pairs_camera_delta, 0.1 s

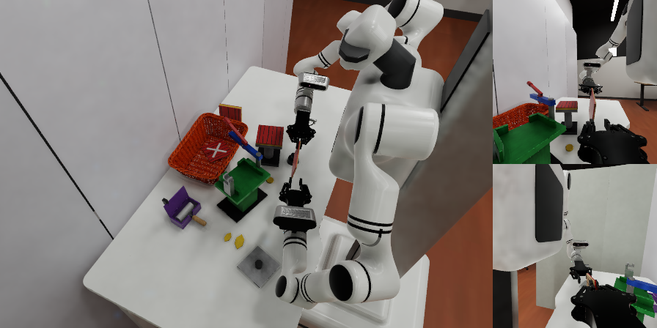R 161 -56 978, -19 81 -55, -98 -19 5, 5. L 145 54 944, 12 -70 70, 99 9 -8, 25. Camera 912, 0 -64 -77

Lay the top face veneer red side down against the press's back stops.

R: position x=-2 y=+6 z=-7 rotation rx=-1.3 ry=+1.1 rz=-5.5 grip=-5 | L: position x=+0 y=+0 z=+0 grip=+1
